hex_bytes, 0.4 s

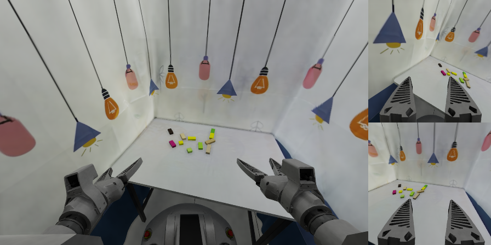R 277 406 337, -1 36 93, 100 0 1, 119. L -235 418 328, 0 38 93, 95 -30 12, 119. Base. Camera 588, 0 55 84, 100 1 0

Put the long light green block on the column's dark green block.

80080080080080080003280080080080080080001A904832847
